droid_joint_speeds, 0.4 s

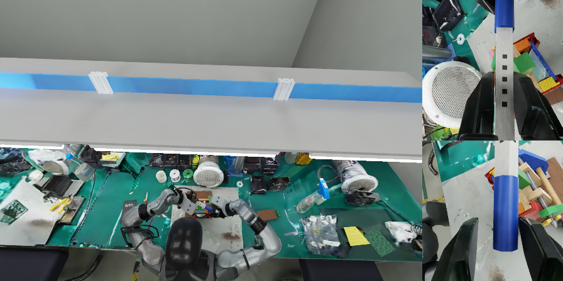R joints -77 -85 33 -25 84 60 45, 225 -70 224, 6 71 -70, 94 -27 -20, 34. L joints -92 66 -44 -29 -30 37 -65, 257 11 248, 18 -65 -74, -75 40 -53, 15. Camera -48 -66 1090, 64 3 -76, 7 -100 2

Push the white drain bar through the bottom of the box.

[0.04, -0.01, -0.01, 0.00, -0.01, -0.04, 0.01, 0.58, 0.00, 0.00, 0.00, 0.00, 0.00, 0.00, 0.00, 1.00]
